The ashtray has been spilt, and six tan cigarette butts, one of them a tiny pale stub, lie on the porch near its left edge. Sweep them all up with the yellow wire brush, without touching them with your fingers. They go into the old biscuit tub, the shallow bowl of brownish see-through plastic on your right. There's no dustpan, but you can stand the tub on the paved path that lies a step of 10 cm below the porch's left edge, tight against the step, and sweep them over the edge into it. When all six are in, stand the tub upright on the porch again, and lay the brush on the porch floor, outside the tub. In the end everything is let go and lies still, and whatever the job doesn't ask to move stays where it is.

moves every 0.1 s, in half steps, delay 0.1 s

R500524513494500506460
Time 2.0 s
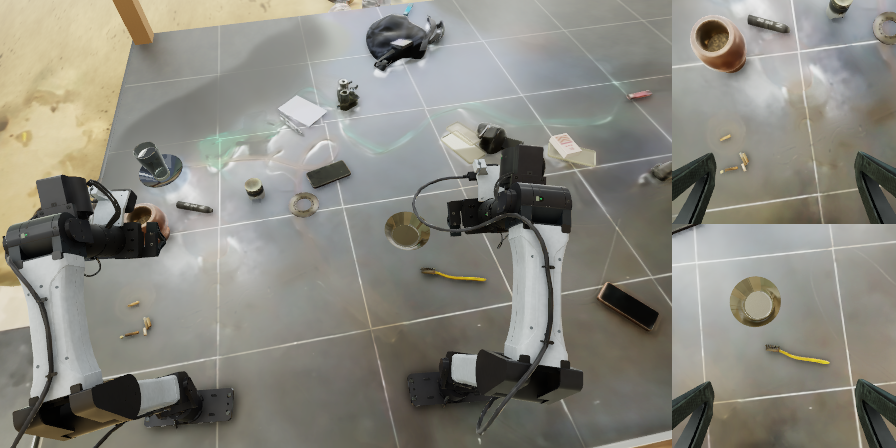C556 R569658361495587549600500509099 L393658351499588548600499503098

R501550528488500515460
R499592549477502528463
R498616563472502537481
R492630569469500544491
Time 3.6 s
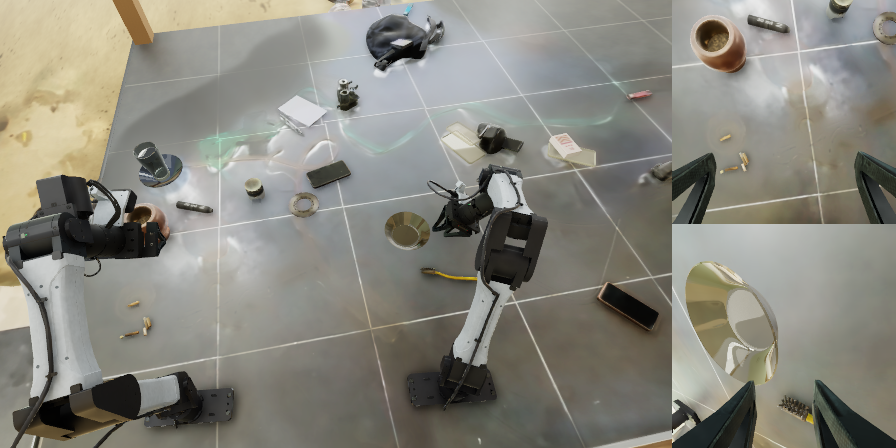C556 R568719390445583502583555489041 L393658351499588548600499503098

R499488515506500506500
R500490511504500506500
R500492511504500506500
R501494509504500506500
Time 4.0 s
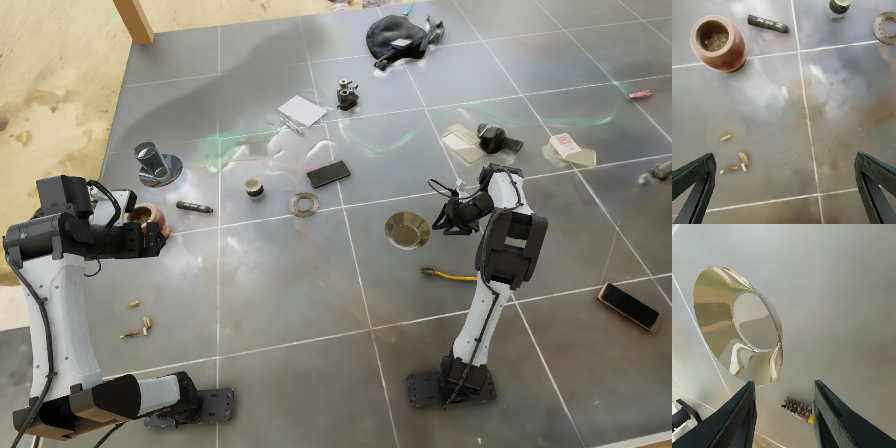C556 R568718392444583504582556490041 L393658351499588548600499503098

R501498504
hold
hold
hold
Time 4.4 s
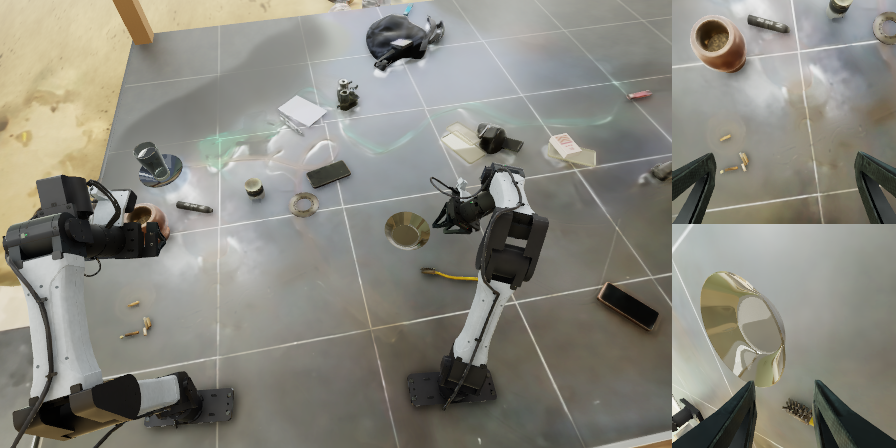C556 R568717392442581505581558490041 L393658351499588548600499503098

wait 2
R490518503
R478534507
R468548505
R460560498493502502500
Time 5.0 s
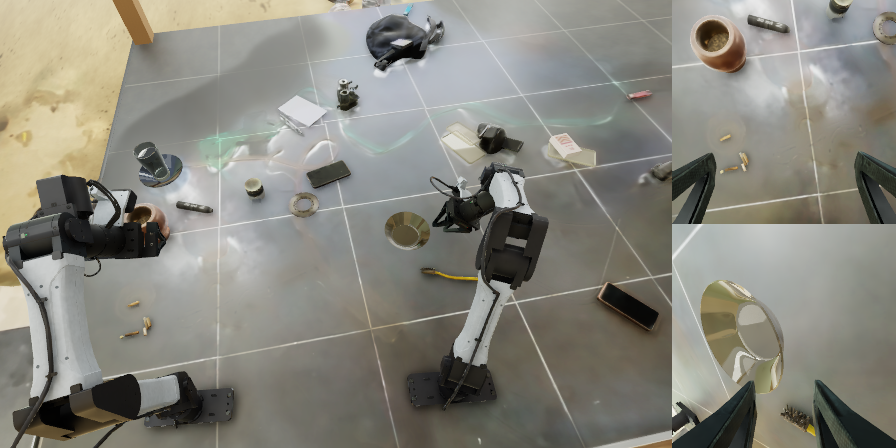C556 R568720394443582508581557492041 L393658351499588548600499503098

R458556493490502503500
R463548491490502503500
R474532490491502501500
R483520489493502502500
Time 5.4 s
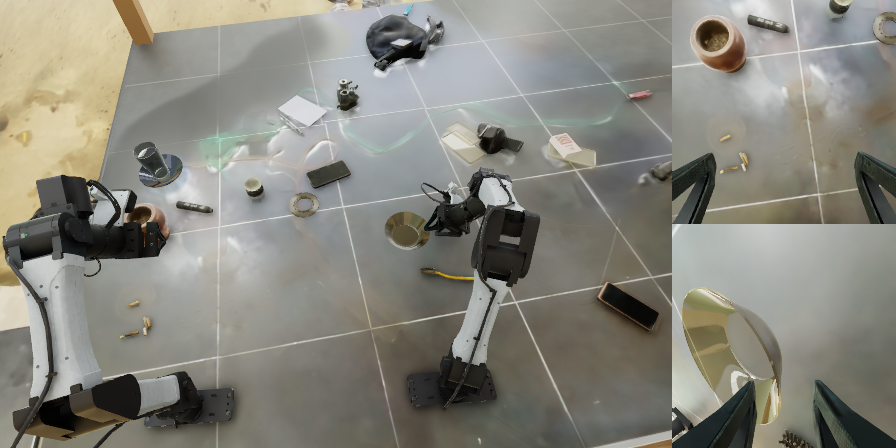C556 R564726395443582506581558491041 L393658351499588548600499503098

R486516491494502500500
R489514490
R489514490
R489514490
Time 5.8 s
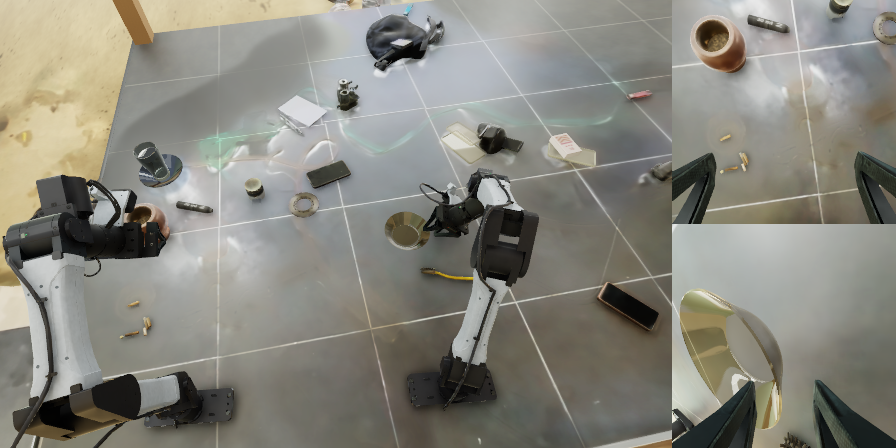C556 R563727395442582506581558490041 L393658351499588548600499503098

R490510492
R495506496
hold
hold
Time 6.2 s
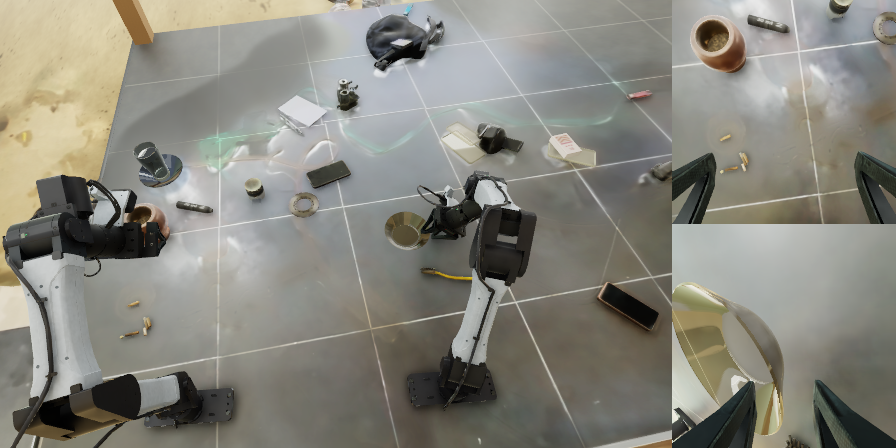C556 R562728394442581505581558489041 L393658351499588548600499503098

hold
hold
R500500500500500500460
R500500500500500500460
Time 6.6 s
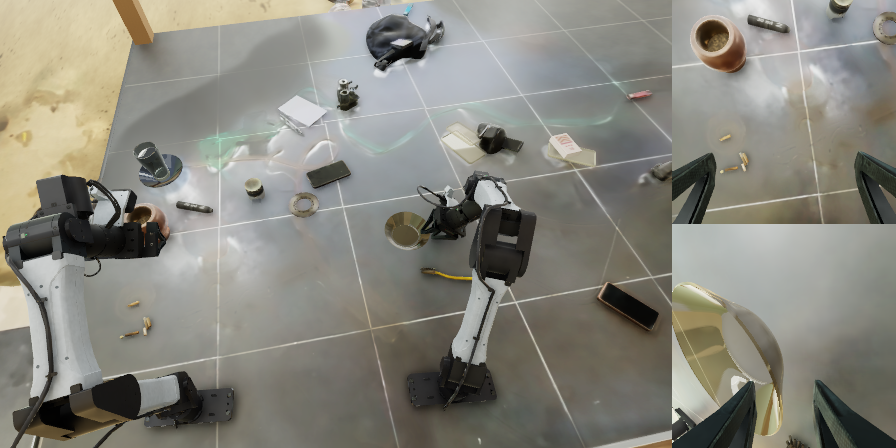C556 R562728394442581505581558489028 L393658351499588548600499503098

R500500500500500500486
hold
hold
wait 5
R496472499 L516510504496502494460
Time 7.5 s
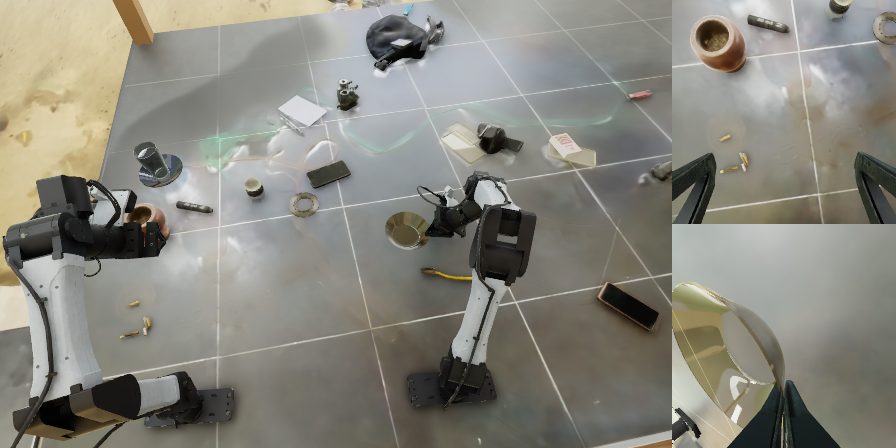C556 R562728394442581505581558489004 L393658351499588548600499503098

R491446497 L533522508493502491460
R471408492 L561540514485504482463
R455372494510498497498 L579552516480504474481
R417370487516494497498 L592560521477502468491
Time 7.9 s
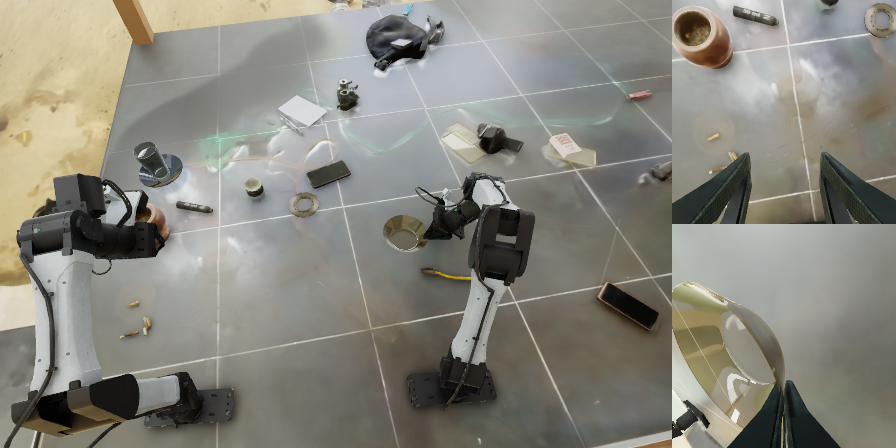C556 R558724389441581498580558485004 L401663353506590542600493500041

R389386479520494497498 L601562522477502464500
R366424458513494500498 L606562524476502461500
R361456443502496501498 L608560524476502461500
R364470440497498501498 L611560523476502461500
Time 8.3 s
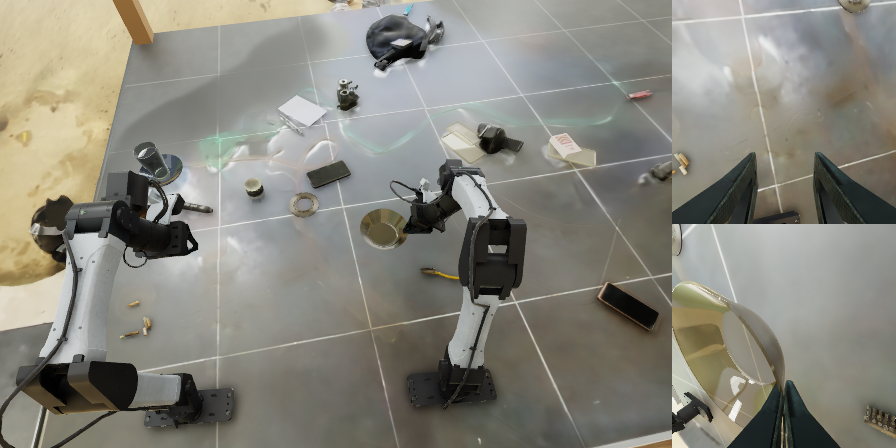C556 R536712384443582500582557497004 L417675356522593529597477498041

R366470441499498502498 L613560522474502461500
R368466441502500501498 L610558521474502461500
R370464442502500501498 L606556519474502461500
R379466447500502500498 L595548513477500464500
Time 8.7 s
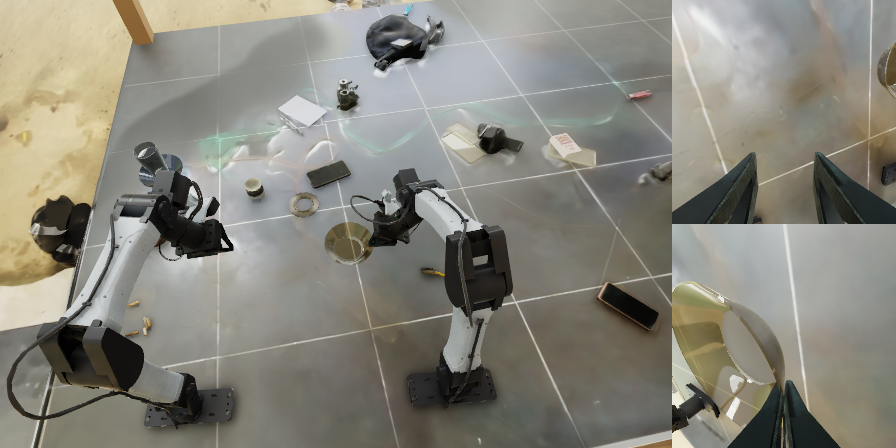C556 R512712374443582495582557502003 L434685360539591516592461500041

R387468453500502500498 L588542511478502467500
R405470461 L576532508481502472500
R421470467502504501498 L569530508482502474500
R442470479502506501498 L556522505487502478500
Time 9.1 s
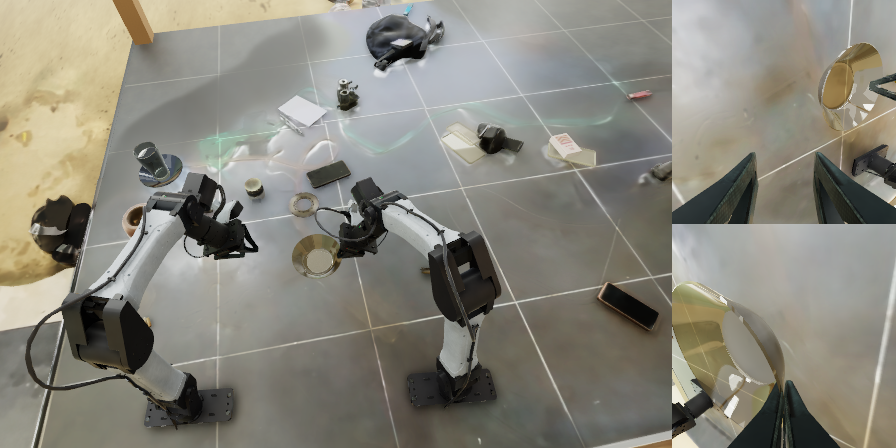C556 R493711365444583492583556505003 L446692362550586507586449503041

R455470488504506501498 L547518504488502481500
R472470501506506502498 L532510501492500487500
R486470510508504503498 L521504501495500492500
R493470514509504505498 L513500498498500495500
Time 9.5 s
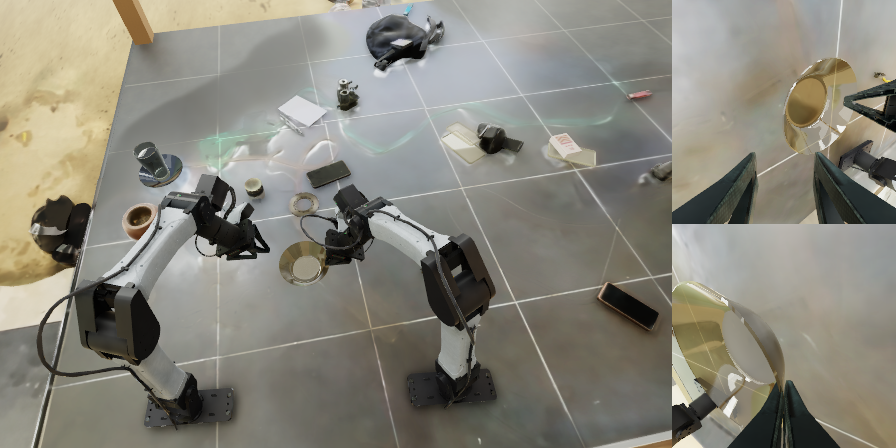C556 R488711362445583491583555503003 L450695363555583503583445506041

R495468515509502505498 L511500500
R495470515509502505498 L510500502
R497470514509502503498 L508500501
R498470512509502503498 L508500501
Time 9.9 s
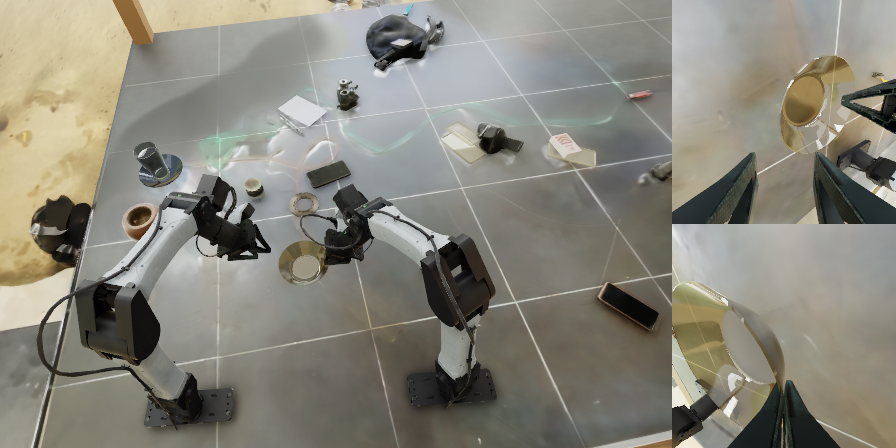C556 R488711362445583492583555502003 L451695363556583503583444506041

R496472511507502505498 L506500502
R497474509507500505498
R498484506
R500494500
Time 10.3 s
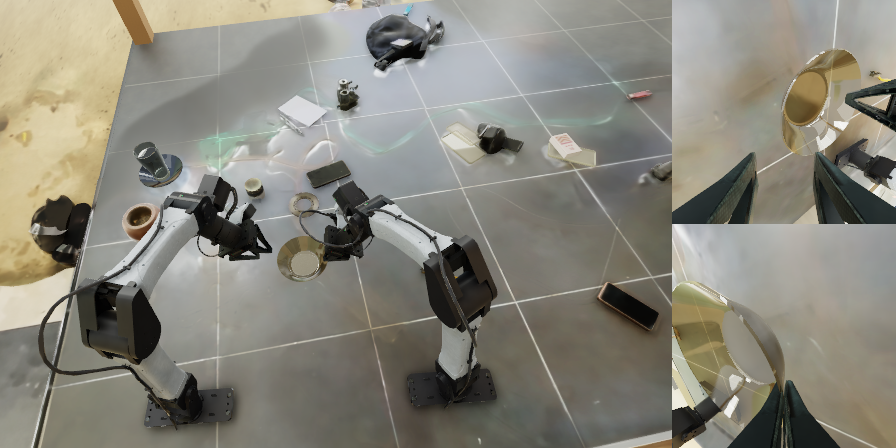C556 R487708364444582495582557504003 L451695363557582502582443506041

hold
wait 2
L513518500
L527538501
L535558491
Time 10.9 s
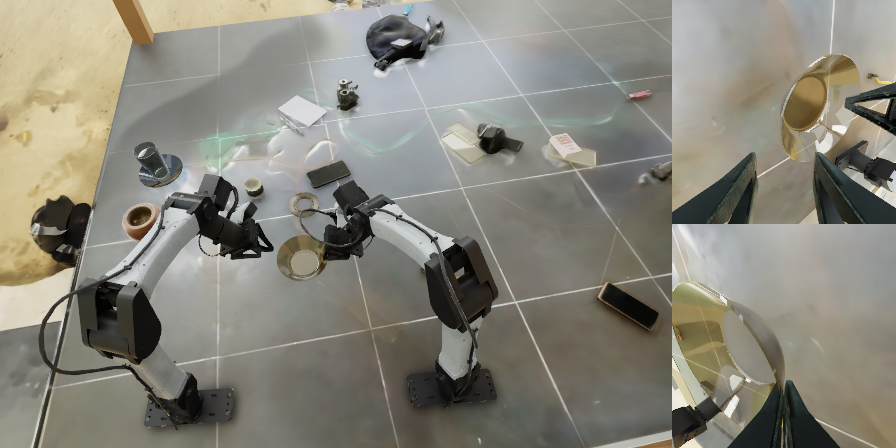C556 R487708364444582495582557504003 L453696364557582504582442504041

L536566488493498502500
L528560489492498504500
L521550489492496504500
L509532493494496504500
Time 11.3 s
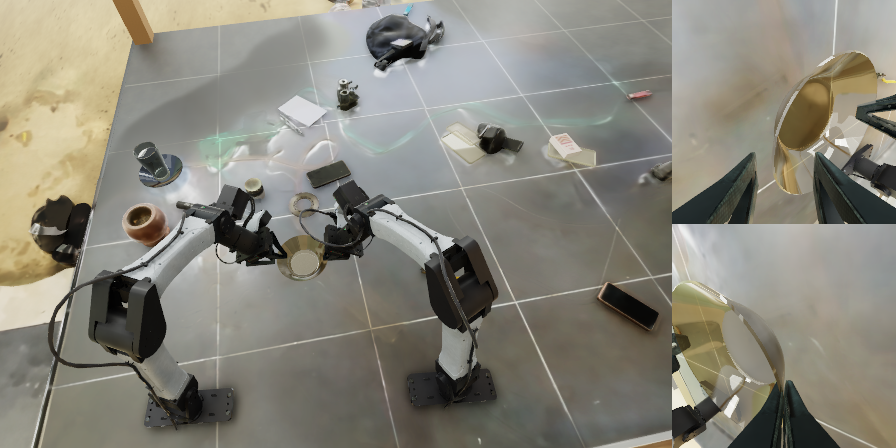C556 R487708364444582495582557504003 L461705363559581503581441503041

L498518493494496504500
L492512497496496505500
L492510497
L492510497
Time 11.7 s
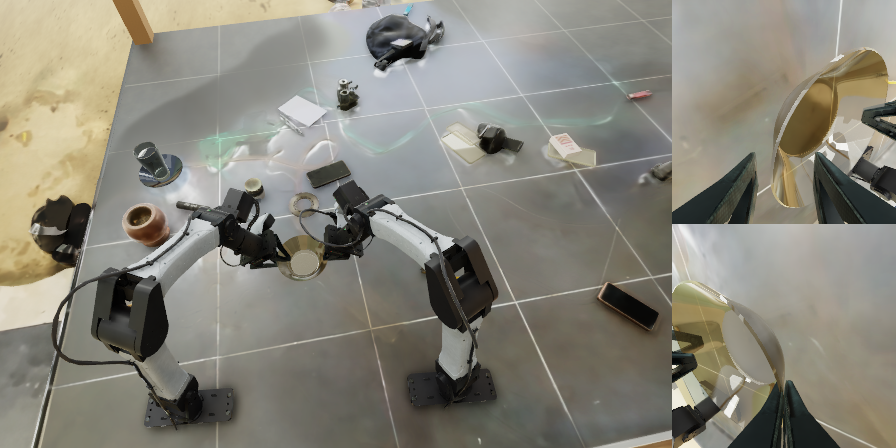C556 R487708364444582495582557504003 L461706363559581502581441505041

L492510497
L492508497
L494506498
L496504499
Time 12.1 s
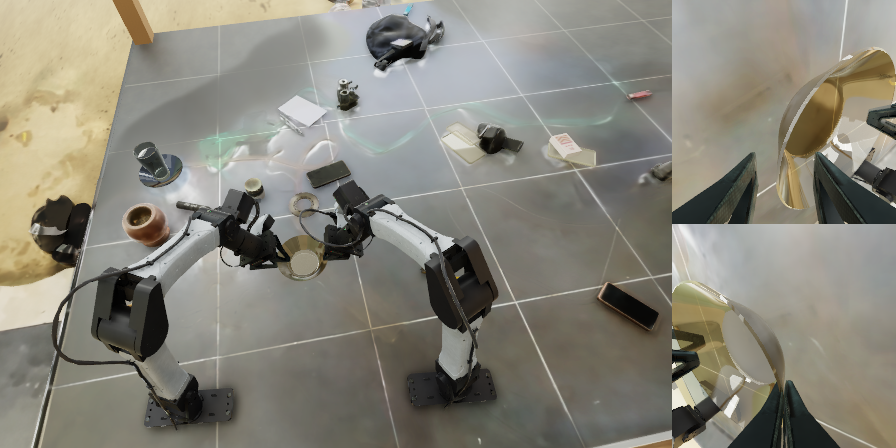C556 R487708364444582495582557504003 L461707363557582502582443506041

hold
hold
hold
hold
L500500500500500500460
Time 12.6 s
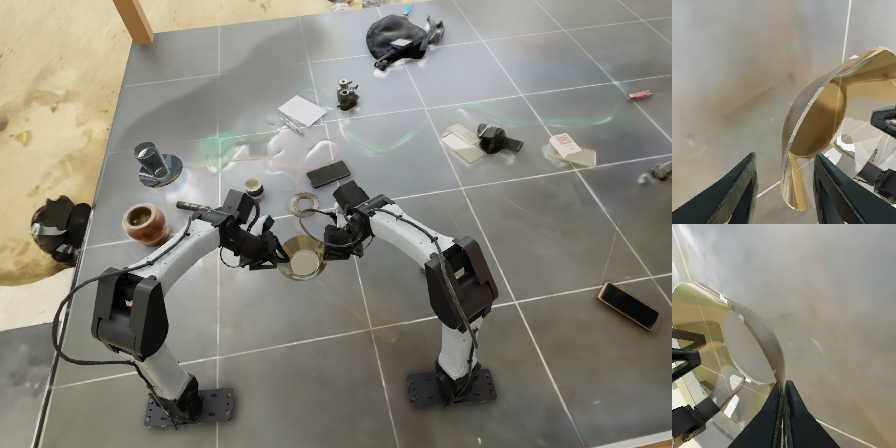C556 R487708364444582495582557504003 L460708363557582502582443506041

L500500500500500500460
L500500500500500500485
hold
hold
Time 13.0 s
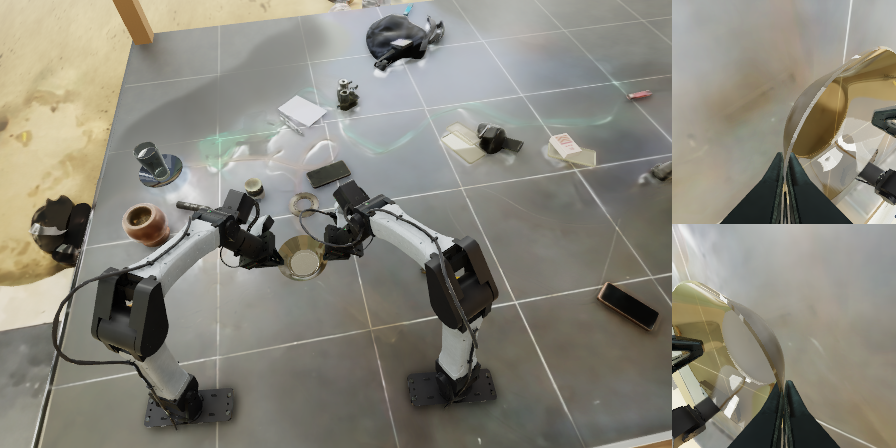C556 R488708364444582495582557505003 L460708363557582502582443506004

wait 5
R500500500498500499538
R500500500498500499538
R500500500500502500522
hold
hold
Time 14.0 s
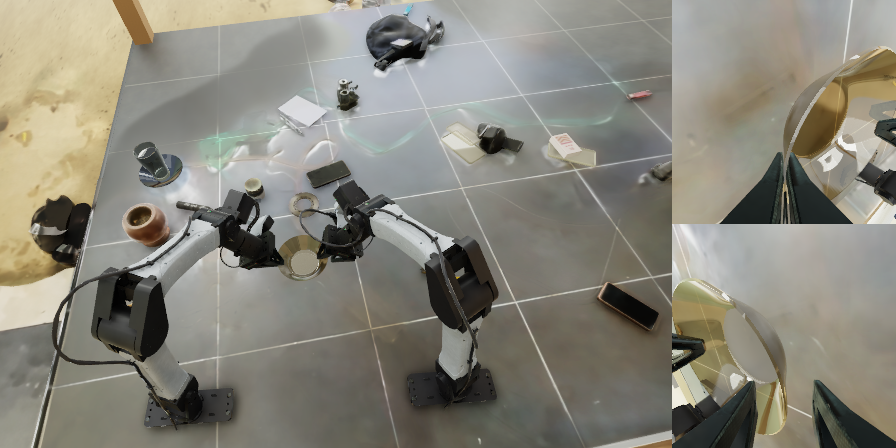C556 R487707364443582495582557504040 L460708363556582502582443506004

hold
hold
hold
R518478502
R535454504
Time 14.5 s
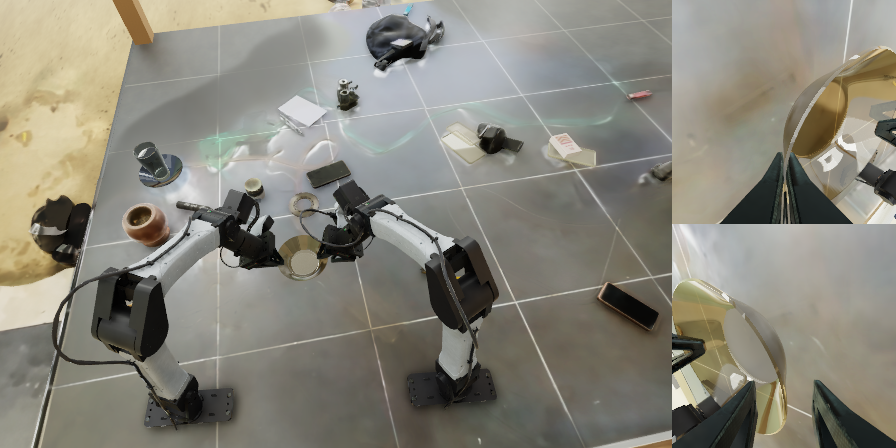C556 R488707363443582494582557504040 L460708363556582502582443506004

R566436505499508496500 L473496492501494498497
R587422517501516496500 L444494484501488498497
R613452518499536491500 L401486473503476499497
R631490516495554485500 L370464472511468498497
